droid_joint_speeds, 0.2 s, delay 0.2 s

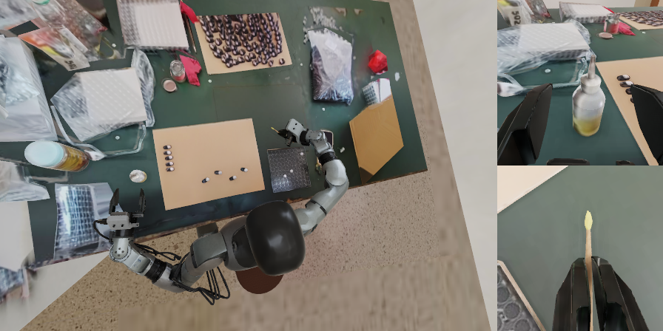R joints -76 -74 92 34 69 -2 50, 341 -246 41, 39 49 -78, 79 -61 1, 4. L joints 22 30 57 -15 -43 17 -55, 191 341 120, 97 -20 -14, -20 -98 2, 61. Camera 176 168 847, 5 -29 -95, -17 -95 28

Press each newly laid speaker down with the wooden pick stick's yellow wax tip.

[-0.40, -0.06, 0.05, -0.88, -0.21, 0.63, -0.34, 1.00, 0.00, 0.00, 0.00, 0.00, 0.00, 0.00, 0.00, 0.25]
